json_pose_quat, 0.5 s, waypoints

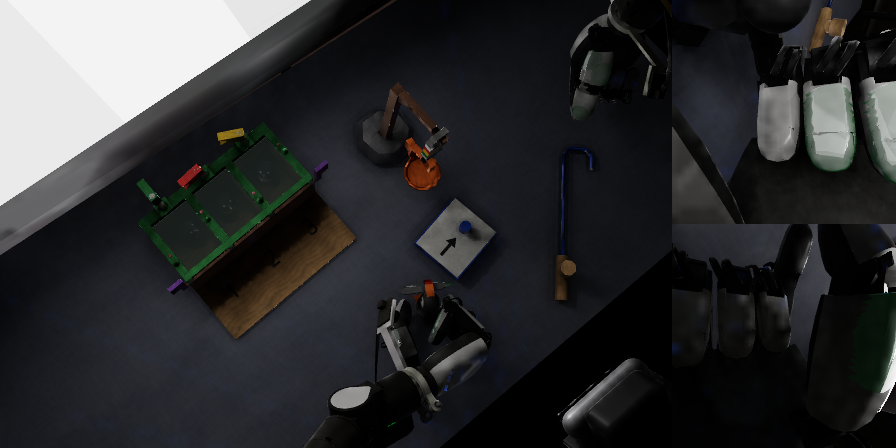R 382 -367 89, -15 94 -30, -12 28 95, 11, tips 30 92 68, 32 55 71, 19 75 5, 35 73 -7, 50 72 -24. L 306 -24 29, 43 -27 -86, -53 -85 0, 46, tips 37 -114 67, 38 -43 70, 19 -76 8, 34 -74 -5, 46 -74 -24. Camera 274 178 1218, 17 -14 -97, -62 -78 0
{"right": {"position": [0.382, -0.367, 0.089], "rotation": [0.026, 0.096, -0.799, -0.593], "gripper": 0.011, "thumb": [0.030, 0.092, 0.068], "index": [0.032, 0.055, 0.071], "middle": [0.019, 0.075, 0.005], "ring": [0.035, 0.073, -0.007], "little": [0.050, 0.072, -0.024]}, "left": {"position": [0.306, -0.024, 0.029], "rotation": [0.072, 0.929, -0.264, 0.250], "gripper": 0.046, "thumb": [0.037, -0.114, 0.067], "index": [0.038, -0.043, 0.070], "middle": [0.019, -0.076, 0.008], "ring": [0.034, -0.074, -0.005], "little": [0.046, -0.074, -0.024]}}

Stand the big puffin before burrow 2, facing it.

{"right": {"rotation": [0.026, 0.096, -0.800, -0.592], "gripper": 0.016, "index": [0.032, 0.056, 0.071]}, "left": {"position": [0.307, -0.025, 0.030], "rotation": [0.073, 0.929, -0.265, 0.249], "gripper": 0.000, "thumb": [0.038, -0.106, 0.066], "index": [0.038, -0.050, 0.069]}}
